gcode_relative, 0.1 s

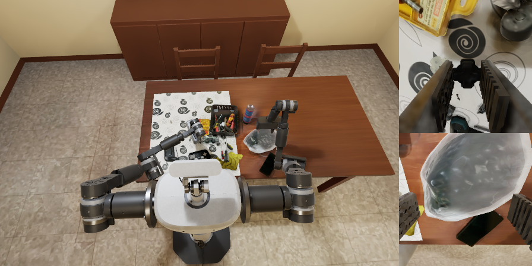R 486 -439 175, 3 -1 -100, -2 -100 1, 80. L 532 26 51, 18 7 -98, -92 -34 -20, 22. Camera -180 -13 1382, 49 -1 -87, -4 -100 -1

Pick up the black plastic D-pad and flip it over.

T2 G91 G1 X0.0 Y0.0 Z0.0 A0.5 B-0.1 C-0.2 S9.4
